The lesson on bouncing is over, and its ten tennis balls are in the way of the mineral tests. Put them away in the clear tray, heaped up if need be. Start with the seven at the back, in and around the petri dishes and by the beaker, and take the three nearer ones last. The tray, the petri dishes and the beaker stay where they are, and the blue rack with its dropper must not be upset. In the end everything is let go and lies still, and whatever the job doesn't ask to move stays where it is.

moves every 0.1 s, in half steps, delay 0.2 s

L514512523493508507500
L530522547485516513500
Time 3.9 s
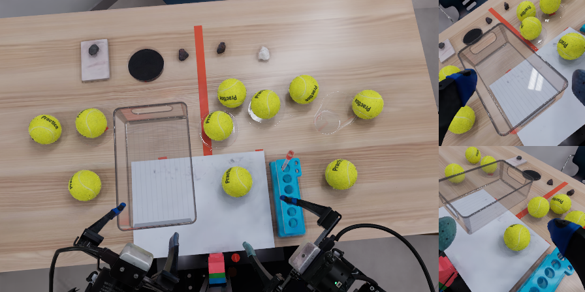C577 R516656255428525564564488576092e572610185 L470656256535540585584526453092e440611168

L528510545491516509500
L528510547493516511500
L534526549485518515500
L530516547491514511500
L530520547491516511500
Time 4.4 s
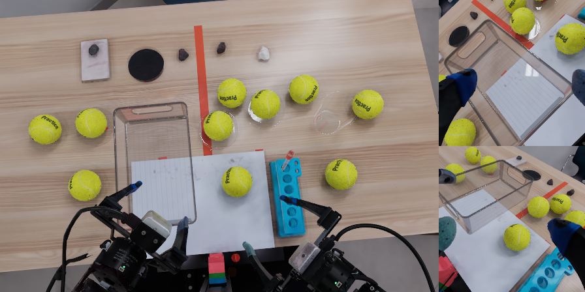C577 R516656255428525564564488576092e572610185 L475661265539554575575529440092e440623177

L534530549487520515500
L528520549491514513500
L528522547489514513500
L534530551484520517500e497532598
L526520545491516513500e484518585
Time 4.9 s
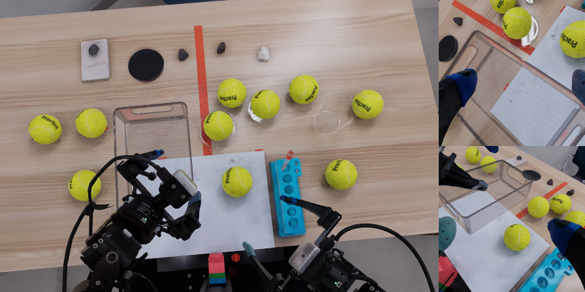C577 R516656255428525564564488576092e572610185 L482667277540566563563531428092e443637195

L520524544491516515500
L526536547484518519500
L524522542489514513500
L523522538489514513500e497492580
L523530538487516515500e494486586
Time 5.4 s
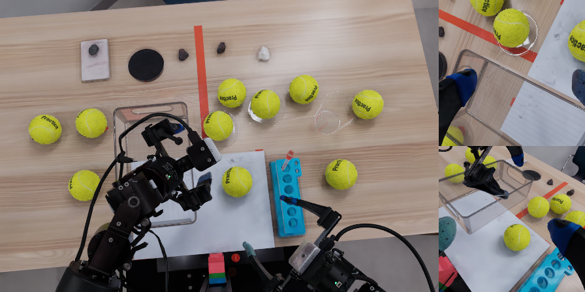C577 R516656255428525564564488576092e572610185 L488673289538578550548529417092e444641216

L516526544488514517500
L510516525493508509500
L515516515493508505500e498484542
L513518515493508507500e494480548
L506516521495508510500
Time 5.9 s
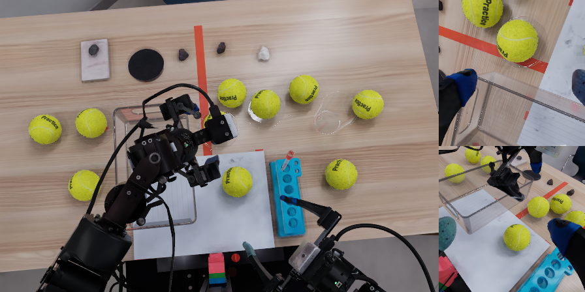C577 R516656255428525564564488576092e572610185 L493678297535585539537525410092e446639232

L507514517495506508500
L511512509493506505500
L511510509496506504500e497480534
L509510509496506504500e491478535
L501512512497504508500
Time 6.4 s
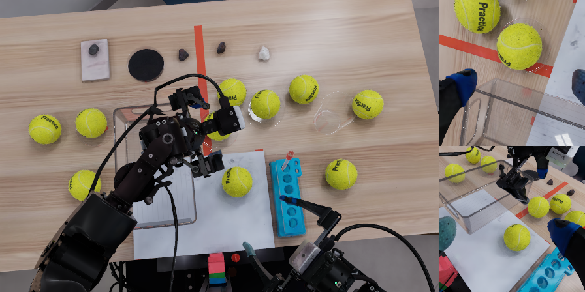C577 R516656255428525564564488576092e572610185 L495681301532589533531523408092e447636240

L501510512497502506500
L506506503
L504504498e495492510
L502504496e493494507
L498504500
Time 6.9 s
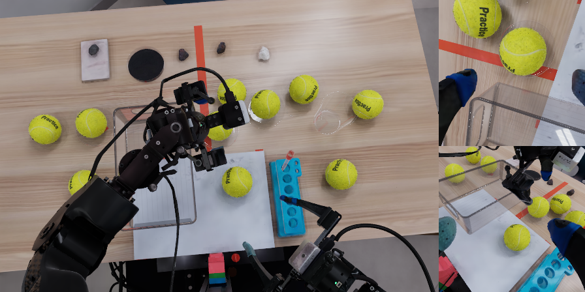C577 R516656255428525564564488576092e572610185 L496682303530590530528522406092e447633245

L498504500
hold
hold
hold
hold
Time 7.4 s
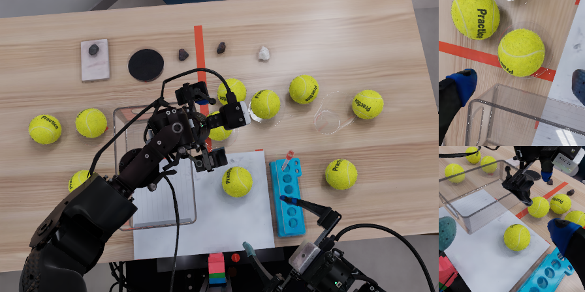C577 R516656255428525564564488576092e572610185 L496682303530591530527522406092e447632246

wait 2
L503524506
L507544513
L507548511
L503528506
L503522506e505488516
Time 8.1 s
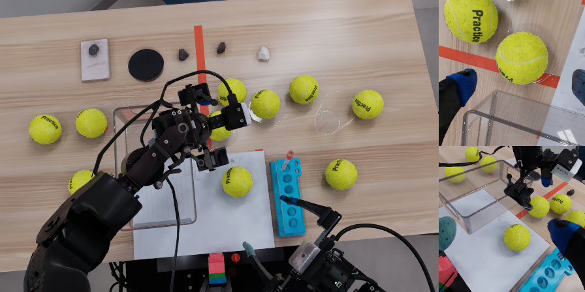C577 R516656255428525564564488576092e572610185 L497688304531590530527522406092e449632247

L505522507e506486519
L501522508
L501518506
L504516504
L504514504
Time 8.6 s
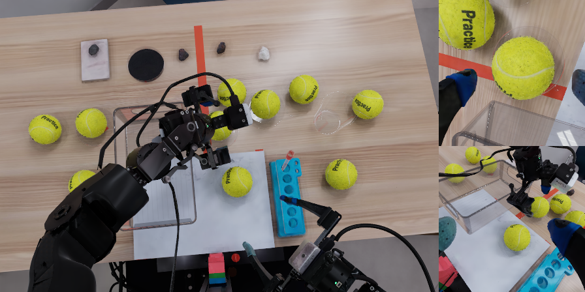C577 R516656255428525564564488576092e572610185 L498694306530591530527522406092e452630250

L504514504500502500500
L502514504
L502510502
L502504500
hold
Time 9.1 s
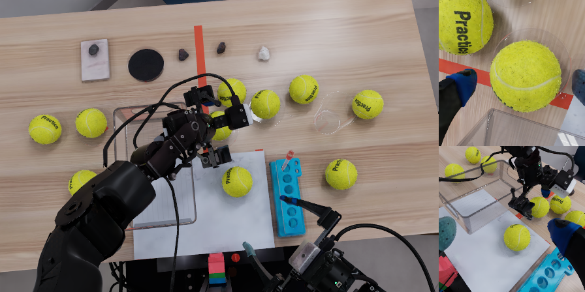C577 R516656255428525564564488576092e572610185 L498697307530590530527522406092e455629251

hold
hold
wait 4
R522508518497504492490 L500500500500500500460
R545516538494506481490 L500500500500500500460
R547514540496506482494 L500500500500500500470
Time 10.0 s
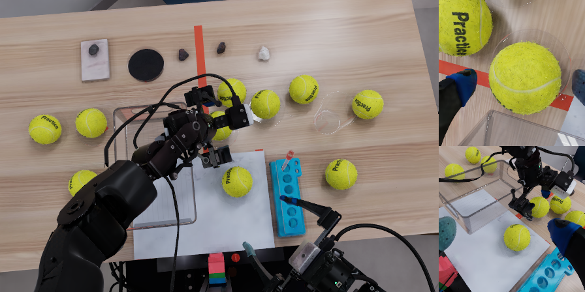C577 R517656256428526565564488576090e572610185 L499698307530591530527522406085e455629252

R544514542498504482500 L500500500500500500487
R550520545494504479500 L500500500500500500487
R554518547494506477500 L500500500500500500487
R556520545494506477500 L496476496502494504490
R556520545492506477500 L493452493503488508490
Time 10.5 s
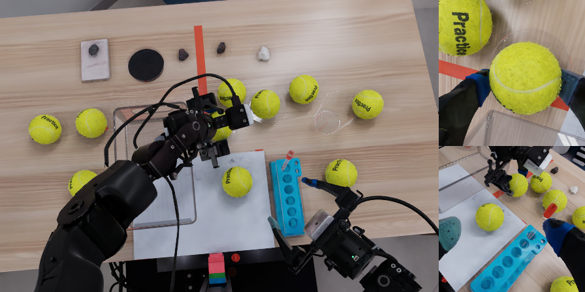C577 R528661266437541566566482573083e575611189 L499698307530591530527522406062e455629251

R556520545492506479500 L498442496506486505490
R554518545494504479500 L493438493507484507490
R556520545494504479500 L483432492507482509490
R556520545494504479500 L481428492507482509490
R556522545492506479500 L470438493509482511490
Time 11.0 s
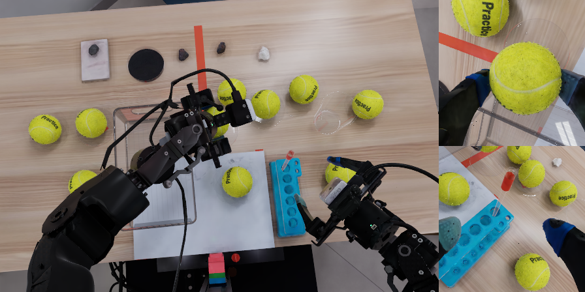C577 R541667276449556565565476572083e578614196 L495686306518592536534528410062e450630249

R558522547490506477500 L461450492509482511490
R551520541492504479500e522498546 L455462492507484511490
R550520543492504479500e520496548 L446480493507484509490e465494491
R554524543490506477500 L436496494507482511490e461494486
R548520543494506481500 L434506492505482512490
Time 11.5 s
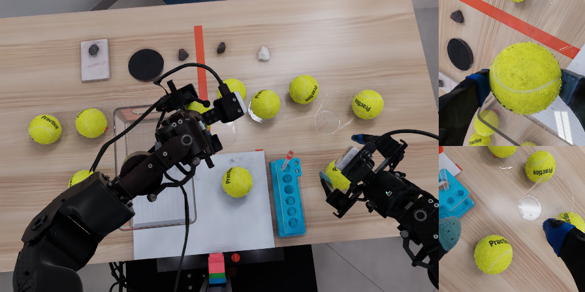C577 R555672287463569562563469571082e582616206 L486673305503590544544538419062e444630247

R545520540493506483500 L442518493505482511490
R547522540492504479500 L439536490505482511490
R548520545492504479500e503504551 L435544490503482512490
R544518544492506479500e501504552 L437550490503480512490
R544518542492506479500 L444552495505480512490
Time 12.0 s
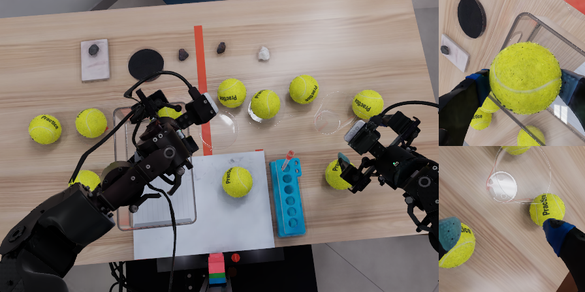C577 R566677297478578559561464571082e583619216 L471677304487587548552547429062e438630243

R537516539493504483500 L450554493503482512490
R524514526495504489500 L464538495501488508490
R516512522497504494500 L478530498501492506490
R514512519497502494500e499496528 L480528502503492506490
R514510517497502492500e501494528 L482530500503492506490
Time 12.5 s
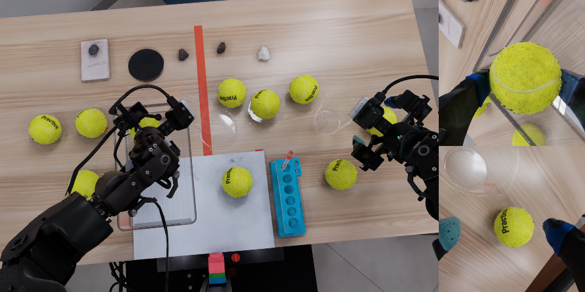C577 R575680306492583555558459570082e582621227 L459687304473583549557555438062e437632240

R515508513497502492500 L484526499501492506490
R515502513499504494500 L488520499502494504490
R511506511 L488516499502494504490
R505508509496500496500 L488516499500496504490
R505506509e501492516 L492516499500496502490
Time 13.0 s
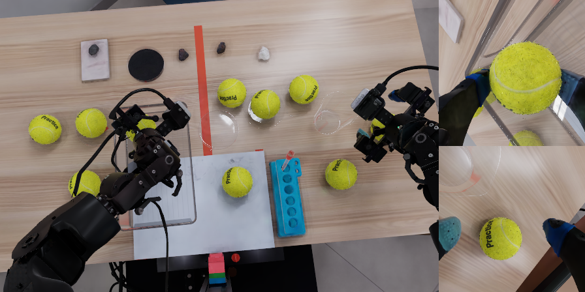C577 R579682310498584554557457570082e581621232 L456692305466580549558559443062e440633241

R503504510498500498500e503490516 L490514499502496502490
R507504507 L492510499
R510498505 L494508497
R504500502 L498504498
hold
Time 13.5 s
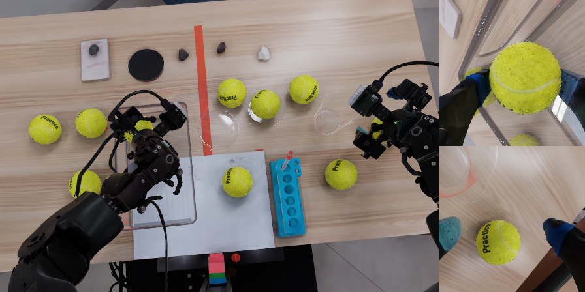C577 R579684311499586552556458571082e580620235 L454695305464579549558560445062e442634241

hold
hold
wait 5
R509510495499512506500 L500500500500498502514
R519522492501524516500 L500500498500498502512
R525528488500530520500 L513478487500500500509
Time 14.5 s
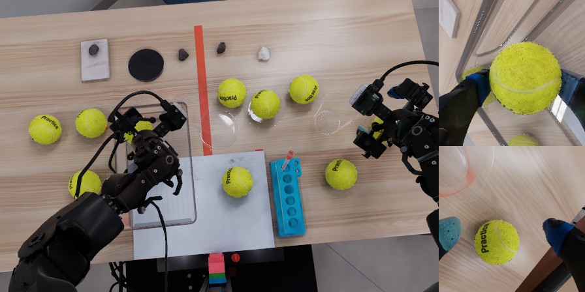C577 R580684312499585552557458570082e580621235 L454696305464579549558560445063e441634241

R521532486500528520500 L522456474
R511520491501516514500 L522466482
R513520491501518514500 L520470484
R513520493501522516500 L514470479
R513520491499518514500 L515474485
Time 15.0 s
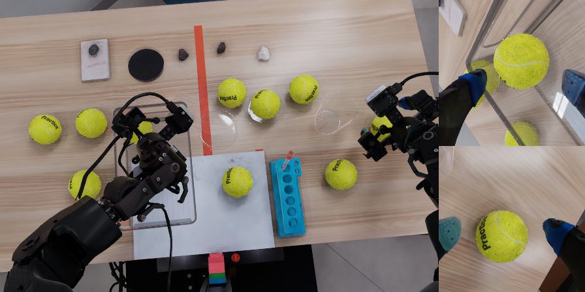C577 R585689310498585553575466557082e579623235 L457689301464579549558561446073e440634239

R511518493501518514500 L513478487
R511518493503518514500 L507480487
R509516495501516514500e497500506 L511482487
R508512497499512510500e499498506 L507490491
R508508497499510506500 L503494494
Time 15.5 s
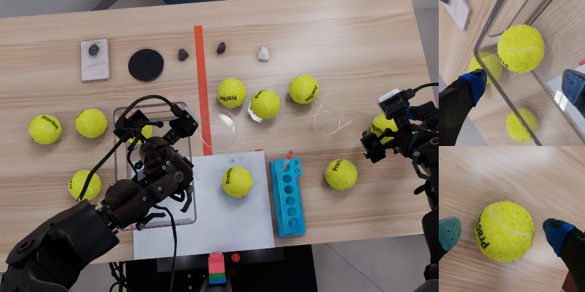C577 R588694308497584554586475544082e577624235 L460683298463579549558561446073e438633239

R508510497501512508500 L499496494
R506512497501512510500 L501494494
R506512497501512510500 L501494494
R504508498501512510500 L502496496
R500506498501508508500 L498498496
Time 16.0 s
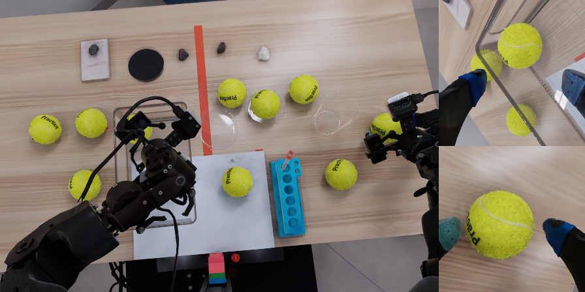C577 R591696307497584554591480535082e576625237 L462681297464579549558561445073e438633239

R496502502
R496500504
R496500504
R496500502
R494500499
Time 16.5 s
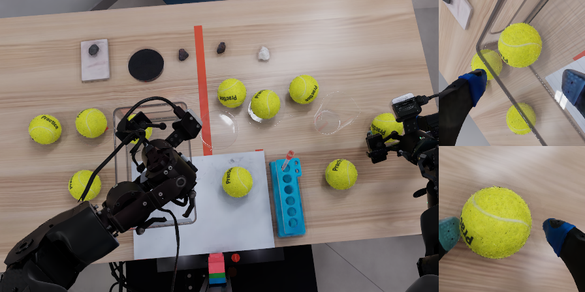C577 R592697307497583555594483531082e575625237 L462681296464579549558561445073e438633239

R496500500
hold
hold
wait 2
R498500500500500500465 L488492503499502494519
R500500500500500500465 L475484506499506488519
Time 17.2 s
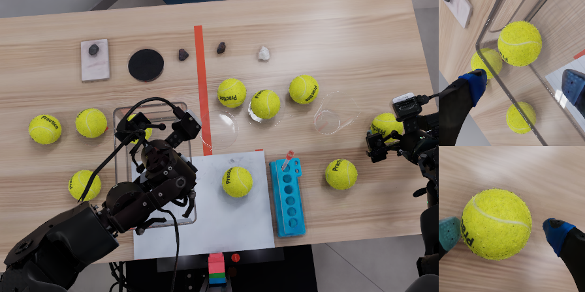C577 R591697307496583555594484531082e575625237 L462681296463579549558561445073e437633238

R500500500500500500478 L467476511499506486511
R500500500500500498486 L471476509499506486500
R491472493498498500486 L473480510501506486500
R484446482494496503486 L473482510501506486500
R489442489496494502490 L479488506499504490500
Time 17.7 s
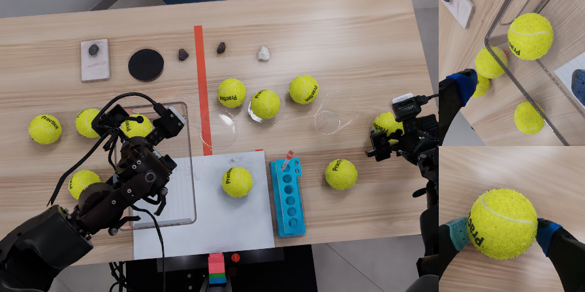C577 R590697306496584555594485531062e576625236 L455678297473583549561554441092e430630236

R482440494498496500490 L484488505499504492500
R467442491496496502490 L486490505501504490500
R461434492498494502490 L479488506501504490500
R476454498 L488492503499502494500
R470460499498496500490 L488492505501502494500
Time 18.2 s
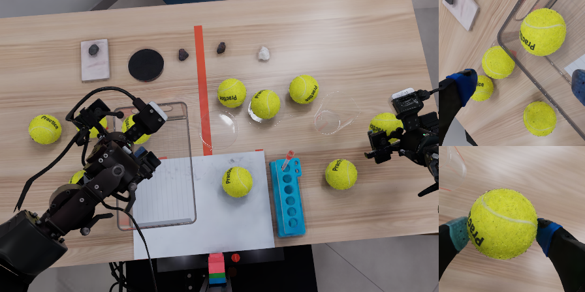C577 R583684303491586550593490534062e582620228 L450675298483585549562548439092e423626233

R460456496494496499490 L487492507501504492500
R450440501498494502490 L477492508501502492500
R470458503 L488494505501502494500
R466466501498494500490 L486494505501502494500
R454462498494494499490 L484496505499504492500
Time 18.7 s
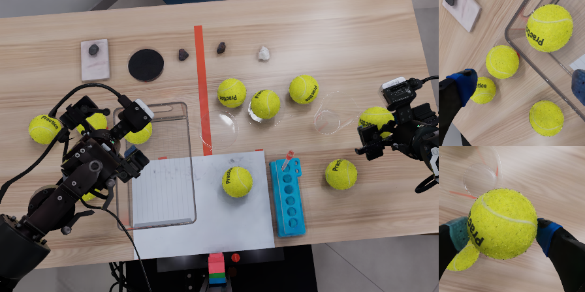C577 R573673302487587547592493538062e585616226 L447673298489586549563545437092e420623231

R437450504498492502490 L475496506499502492500
R461464507 L484496505
R458474502498496502490 L486496505500502496500
R444472499494494501490 L485496507501504492500
R425464503496490504490 L477494506501502492500
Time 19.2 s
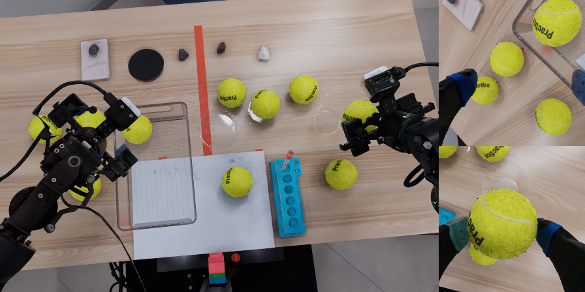C577 R563665302485589543591495542062e585616228 L443673299494587549563541434092e417621229

R451474504498494502490 L484496505
R452480502498496502490 L488500505500500496500
R440482497496494502490 L488504505501502492500
R422478499496490504490 L481504506501502492500
R452484500 L486504505
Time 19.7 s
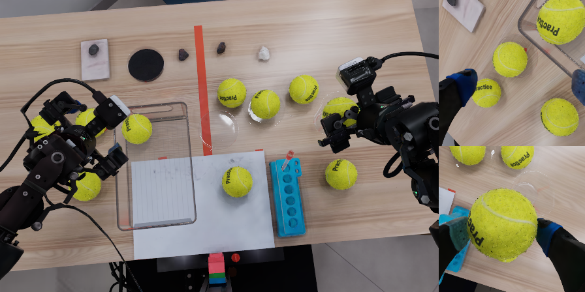C577 R551659301482591538589499545062e582618233 L440672300500587549564538433092e415619228

R452488500498496502490e495494528 L488504505498502496500
R440492493496496502490e491494533 L487504507501504494500
R427490489496490502490 L481502508501502492500
R450492495498494502490 L487500507
R450496493496496502490 L487500507
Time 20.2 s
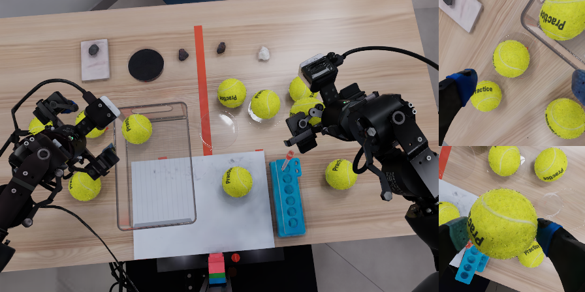C577 R535657300478592533587503550062e578620240 L437674300506587548563534430092e414618227

R443502489494496499490e483498533 L489500509503502494500
R421504483494492503490e478496540 L485502509503502492500
R453500490498494502490 L485498507
R453504490498494502490 L489500507500500496500
R443510483496496502490 L493502509
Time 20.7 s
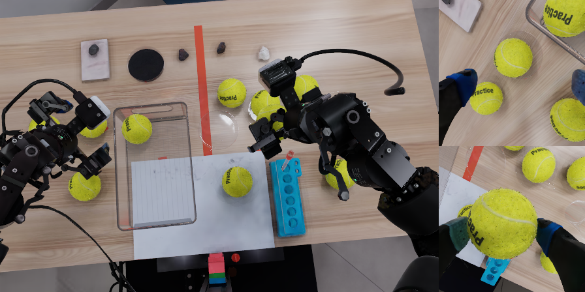C577 R521657297475593526584507553062e573622248 L434676301510587548563532429092e414617227

R426514475494494503490e469502531 L491504511501502494500
R457510484e488488525 L497502508503502494500
R461512486496498502490 L495502508
R449518481496498502490 L497504508500502496500
R432524472494494503490 L495508508501502494500
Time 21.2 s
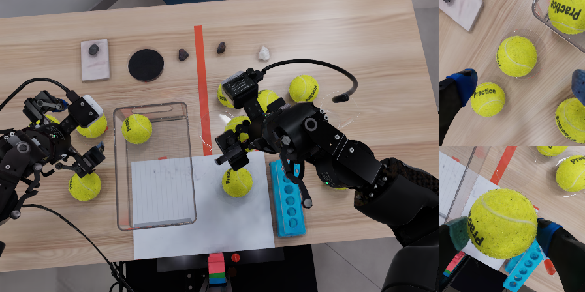C577 R508659292472593522582512556062e567623253 L432677302513587548563530429092e414617227

R457516482 L497504508
R461520482496498502490e479502512 L497504506
R454528476496500502490e473506510 L501504506500502496500
R441532467494496503490 L499506506501504494500e499492512
R462520480 L499504506e497488512
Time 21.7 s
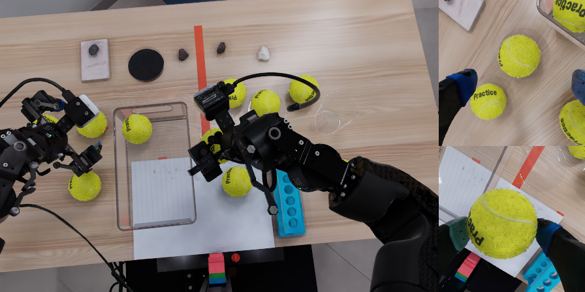C577 R496664287469594517580516557062e560626255 L430679302516586548564528428092e414617228

R466528477496498500490 L495502506
R456534474496500502490 L495500508500500498500
R443540459492496503490 L495504508500500496500
R468528475 L499502506
R470530477498500502490 L502502504500502496500
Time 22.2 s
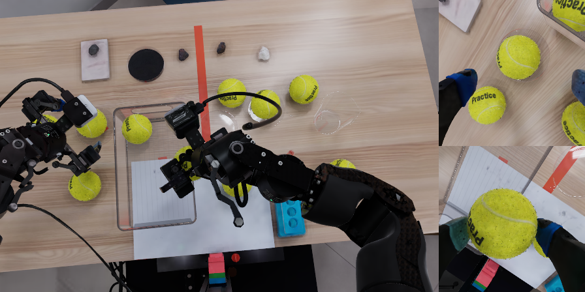C577 R483670280465593512578522559062e552629255 L430680303518586547563526427092e414616229

R460538474498500502490 L501502506
R450546457494496503490 L499504506
R468530473e468522471 L501500506e497490510
R474532476496498502490e471522467 L501500506502502496500e497488510
R463538469494500503490 L497498508
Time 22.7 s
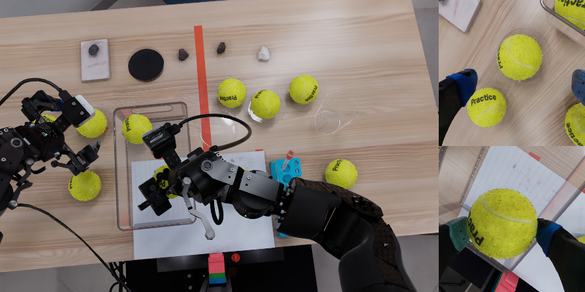C577 R473678273462592508576526559062e544634252 L429682303520586547563525426092e415616230

R457544464494498503490 L493500505
R472532475 L498500504
R480528480498498502490 L500498504
R480528482 L500498504
R482528478498498502490 L502498504500500498500
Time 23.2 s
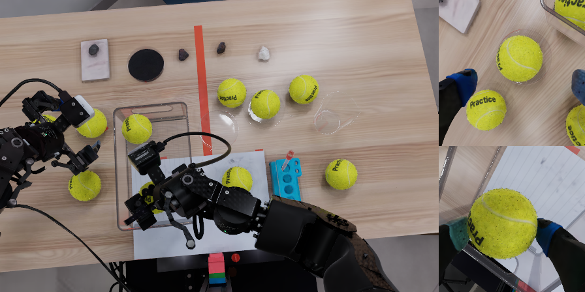C577 R465686267460591504575530559062e537637246 L429682303521585547563525426092e414615231

R486522483 L502498504e497490510
R489518489500498502490 L504498504e497488510
R489514489 L498498504
R491514487 L496498504
R491512487498498502490
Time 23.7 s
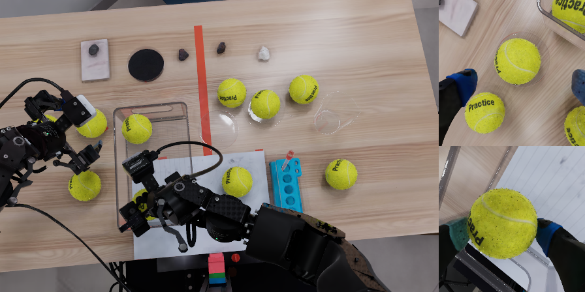C577 R462691264458591503574533559062e533638243 L430682304523586547562524426092e414614232

R491512489
R493512491
R495506493
R496502496
hold
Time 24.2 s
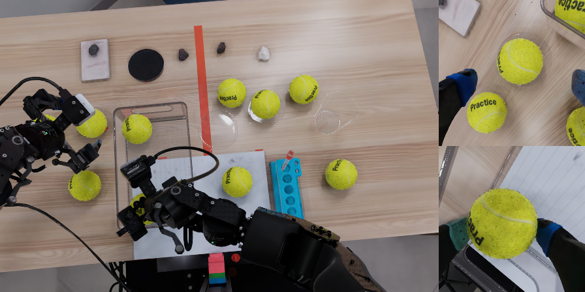C577 R460693262457590501573534559062e532639242 L429682304522585547563524426092e414614233

hold
R498502498500498500514 L497526508
R498502498500498500511 L496554518500502498500
R508472505502500500508 L501560514
R517450512 L497546510
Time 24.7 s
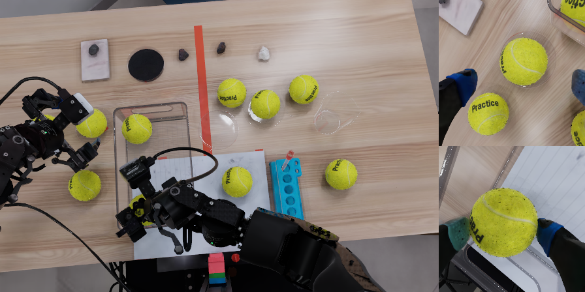C577 R459694261457590501573534559069e532639242 L428685306523585548563525426092e416615234

R517444516 L493534509
R515470513 L498520504
R511474511 L502512502
R515474513 L504510502
R512472517 L504512502
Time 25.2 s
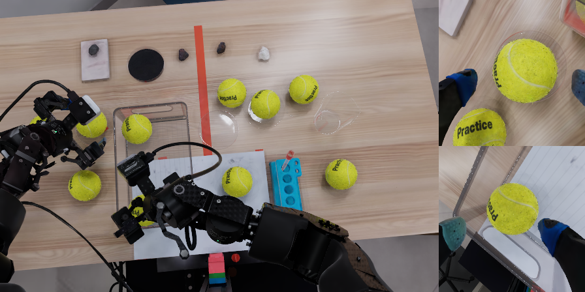C577 R461685262456590501572535560073e535638244 L428694308523585548563524426092e422620240

R513476513 L506510503
R511482511 L502508502
R511484511 L504506500
R511486511e502502496 L504506500
R511486511e502502496 L506506501
